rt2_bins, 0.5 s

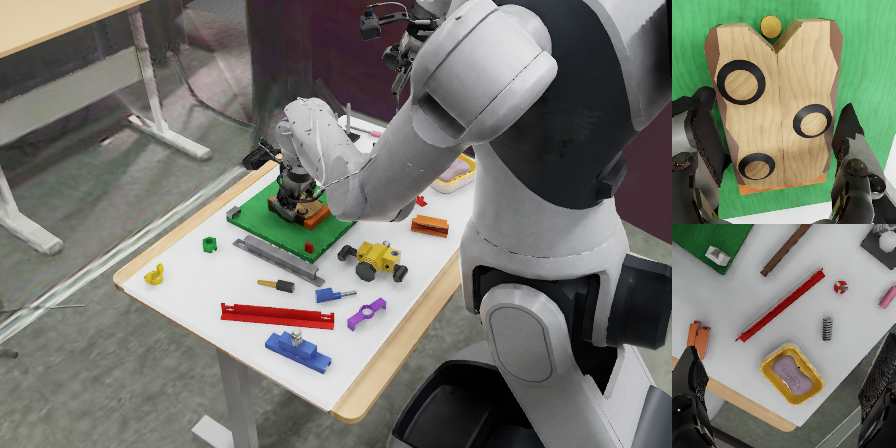R 369 -237 263, 35 24 -91, 57 -82 0, 109. L 465 -10 33, 25 -15 -96, -6 -99 14, 74. Camera -219 846 883, 43 -64 -64, -83 -56 0

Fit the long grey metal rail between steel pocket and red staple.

0 128 128 128 128 128 128 25 128 128 127 128 130 128 41
